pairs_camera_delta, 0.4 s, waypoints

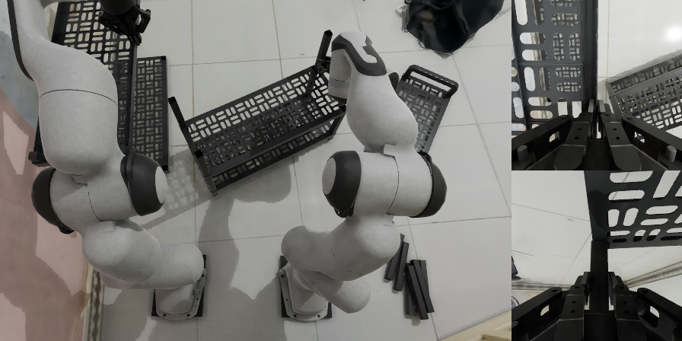R 236 -380 1099, -37 -48 80, -90 40 -18, 21. L -317 -347 829, 0 36 93, 100 -8 3, 4. Camera 1190, 1 -35 -94

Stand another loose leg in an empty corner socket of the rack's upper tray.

R: position x=-8 y=-6 z=-3 rotation rx=+1.1 ry=+0.2 rz=-1.2 grip=-21 | L: position x=+0 y=+0 z=+0 grip=-4
